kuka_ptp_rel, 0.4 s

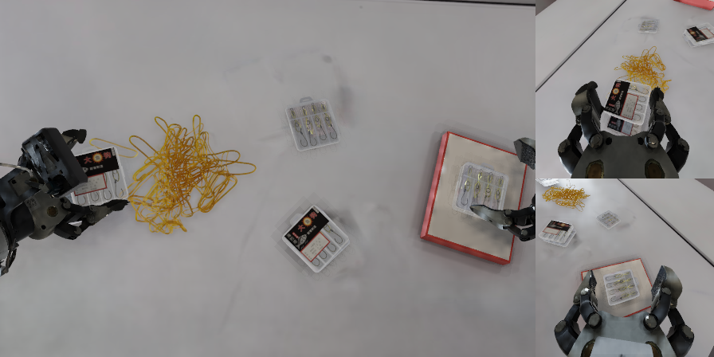R joints -63 -14 22 -102 -50 -7 -18, 373 -228 90, 60 68 -41, 78 -60 16, 101. L joints 77 -25 -43 -84 64 -23 28, 382 286 81, 55 -73 -41, -83 -54 -15, 84. Camera 152 200 883, 26 -15 -95, -4 -99 14

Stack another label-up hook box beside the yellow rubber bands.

R: GRIP(101.7)
L: PTP_REL {A1 0.11, A2 0.09, A3 0.25, A4 4.01, A5 2.08, A6 -1.49, A7 4.40}
L: GRIP(59.6)
